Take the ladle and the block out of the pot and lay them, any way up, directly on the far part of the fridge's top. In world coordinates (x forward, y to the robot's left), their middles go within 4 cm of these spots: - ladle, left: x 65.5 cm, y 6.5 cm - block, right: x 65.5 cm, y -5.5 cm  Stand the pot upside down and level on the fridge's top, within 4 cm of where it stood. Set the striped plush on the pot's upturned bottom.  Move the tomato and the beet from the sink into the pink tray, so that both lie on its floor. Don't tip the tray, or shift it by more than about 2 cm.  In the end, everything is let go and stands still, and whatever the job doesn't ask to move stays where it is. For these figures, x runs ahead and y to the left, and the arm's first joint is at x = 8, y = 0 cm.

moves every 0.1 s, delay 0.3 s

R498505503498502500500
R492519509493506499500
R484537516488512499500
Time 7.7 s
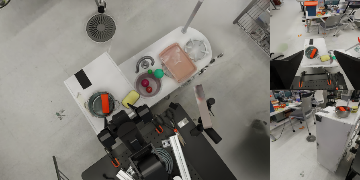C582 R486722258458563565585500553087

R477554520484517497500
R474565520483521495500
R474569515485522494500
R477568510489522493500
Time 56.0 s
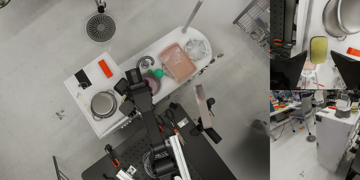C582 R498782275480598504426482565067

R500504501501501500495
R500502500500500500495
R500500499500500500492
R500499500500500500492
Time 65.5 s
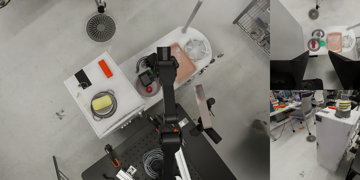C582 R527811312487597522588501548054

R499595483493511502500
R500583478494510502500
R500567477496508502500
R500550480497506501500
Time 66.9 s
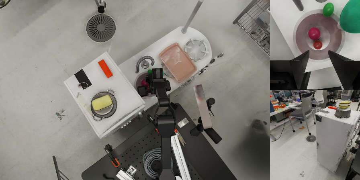C582 R527873300487599511597510522054

R497515503
R498515502
R498511502
R498512502
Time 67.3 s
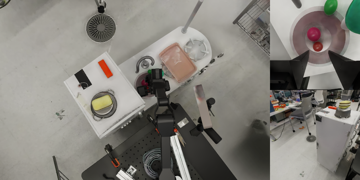C582 R526879300487598512597510523054

R498513502
R498515502500500501500
R498512502
R498509502
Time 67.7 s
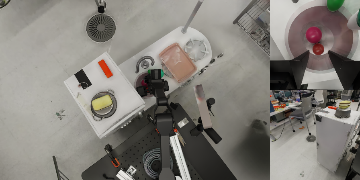C582 R525883301487598512597510524054

R498507501
R498507501
R499504501500500500495
R500502500500500500495
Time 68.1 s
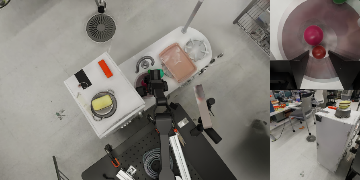C582 R524888302486598512597511523054

R500500500500500500492
R500500500500500500492
R500500500500500500492
R500500500500500500492
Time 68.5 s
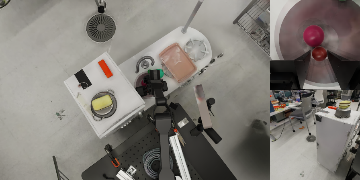C582 R524889302486598512597511524047

R500499501500500500495
R500500500500500500492
R500500501500500500492
R500501499500500500495
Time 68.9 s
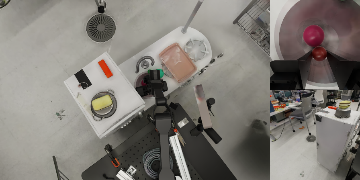C582 R524889302486598512597511524037

R500500500500500500492
R500500499499500500495
R500500500500500500495
R501494500500500500506
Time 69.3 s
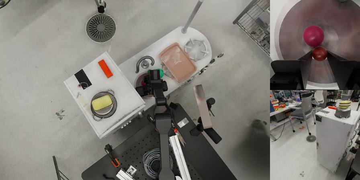C582 R524889302486598512597511524036

R501489497
R503474497
R505463495
R513454502503503499500
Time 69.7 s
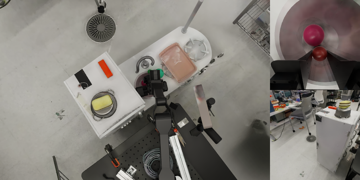C582 R525887301486598511597511523036

R518450510505507499500
R525453520508512498500
R529456528510515498500
R528463527509515498500
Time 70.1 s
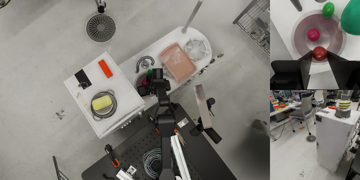C582 R529870302487598515597510520036

R525467525508513498500
R516478517506508499500
R510486511504505499500
R504494504
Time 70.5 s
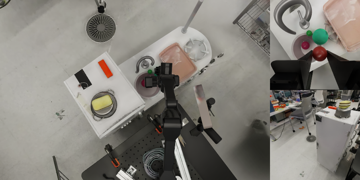C582 R539855313494596529600506501036

R501498502
hold
hold
hold
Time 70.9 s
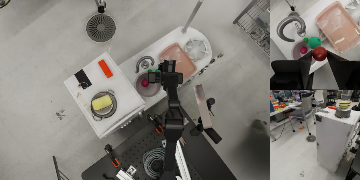C582 R542852316497595532600505497036

hold
R504502506501503500500
R515511519505508499500
R528518535510515498500
R538524543513520497500
R540525541514521498500
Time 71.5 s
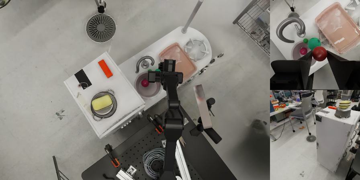C582 R543853318498594534600504495036

R535521532512518498500
R523513519508512499500
R509505507504505499500
R502501502
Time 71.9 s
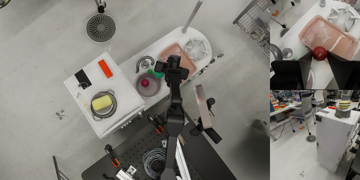C582 R557862333512587548595504470036

hold
hold
hold
hold
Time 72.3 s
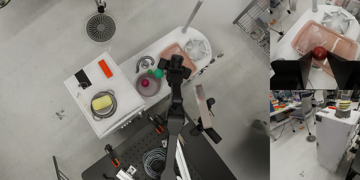C582 R561865336517584552593504463036

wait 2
R500504500
R499507500499501501500
R500510499
R500510500
R500509500500500500515
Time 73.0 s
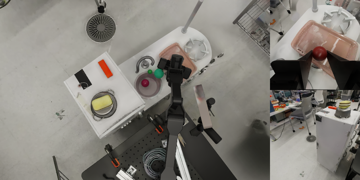C582 R561866336517584551593504463036

R501507500500500500515
R501502501501500500509
hold
hold
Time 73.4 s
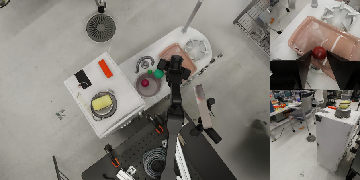C582 R561870336517585550592504462054

hold
R500494500
R499490499
R496480497499499501500
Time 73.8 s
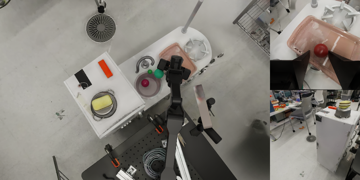C582 R562870336517584551592505462050

R492473494498498501500
R482467487497495502505
R473464481496492503505
R468462478495490504507
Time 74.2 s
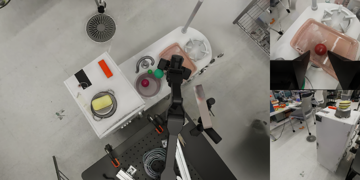C582 R561863335516585550593505463050

R468460477495490504500
R472465479496492504505
R475470482496493503500
R483480488497495502500
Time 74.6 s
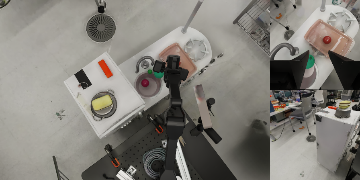C582 R551850328507588546596507472056

R489488491498496502500
R495495496
R498499498
hold
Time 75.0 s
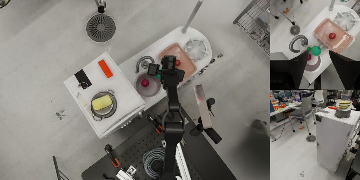C582 R542839322499590543598510480058

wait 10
R487523496498496501500
R458572480493488504500
R434610459489481507500
R444595456490483507500
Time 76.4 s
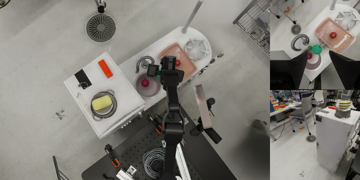C582 R541839321498591542598511482058

R474544476496492504500
R496507497
R501497503
hold
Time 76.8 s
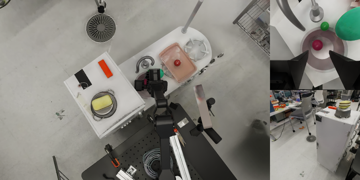C582 R520873306482594529598519501058

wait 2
R499505502
R499508504
R498512504
R497514504499500499500
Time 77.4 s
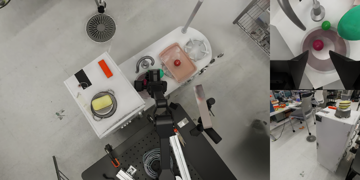C582 R521872308482594530598519501058

R498514505
R498514505
R498511504
R498511504
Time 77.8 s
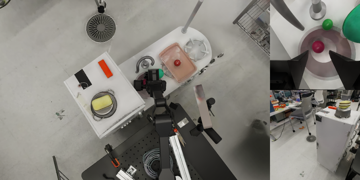C582 R520878309483594529598517501058

R498513504
R498514504
R498512503
R498508504
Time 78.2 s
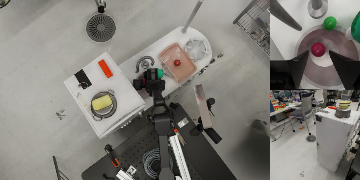C582 R519883311483594529598517501058

R498507502
R499506502
R500504501500501500495
R500501501500500500495
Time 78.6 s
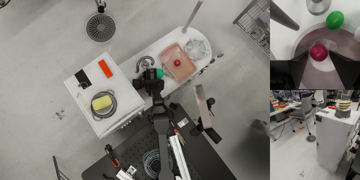C582 R519886312483594529598518501058

R499500500500500500492
R499499501500500500492
R500501500500500500492
R500501500500500500492
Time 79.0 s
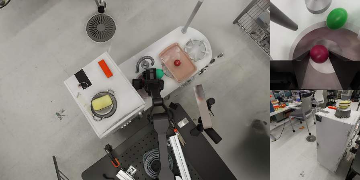C582 R518888312483594529598518500051

R500500499500500500495
R500500500500500500495
R501496498500500500506
R502490497
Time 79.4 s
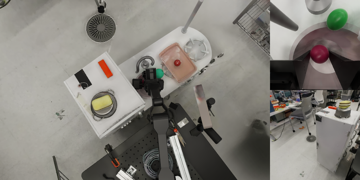C582 R518887312483594529598518500047

R504479492
R506470489
R510458490500502499500
R514451492500505497500
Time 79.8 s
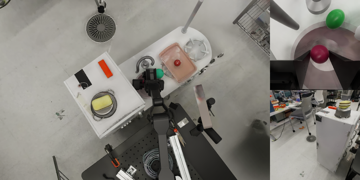C582 R519885311483594529598517500047

R520448500502510494500
R524450505502513492500
R523457507502513492500
R519463506502511493500
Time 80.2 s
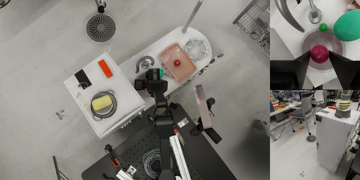C582 R523868308487594530599515496047

R513476504501508495500
R508484503501505497500
R504494501
R501498500
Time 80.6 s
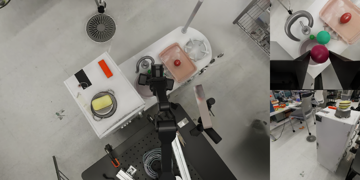C582 R531852311502594534598505480047

hold
hold
hold
hold
